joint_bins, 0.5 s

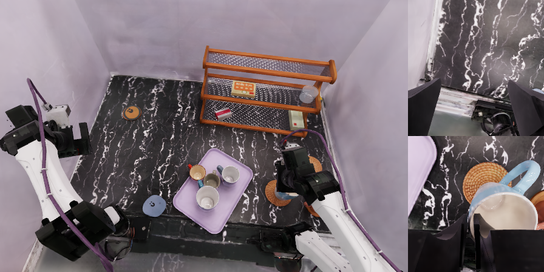R joints 22 52 44 -56 8 16, 180 -252 130, 46 2 -89, 6 -100 1, 5. L joints 43 69 73 -66 14 24, 199 454 222, 49 13 -86, 27 -96 1, 89. Camera -93 7 893, 50 3 -86, 9 -100 1

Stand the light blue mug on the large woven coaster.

129 130 116 141 129 129 0 128 128 128 128 128 128 255
